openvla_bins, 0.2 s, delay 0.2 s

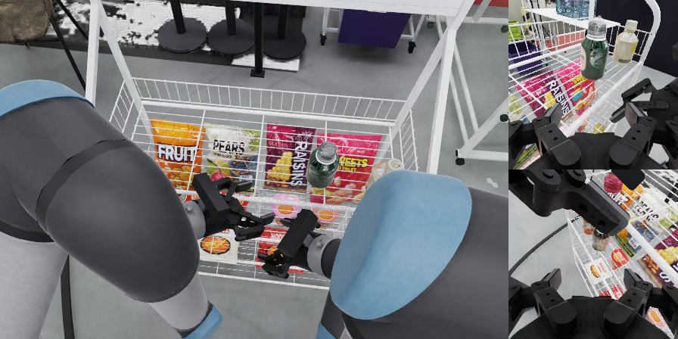R 42 155 846, -55 -3 84, 57 -75 34, 84. L 11 67 811, 79 -18 59, 53 69 -49, 85. Camera 1071, -1 -47 -88

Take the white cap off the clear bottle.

133 127 120 120 137 118 254 131 129 127 134 134 130 255
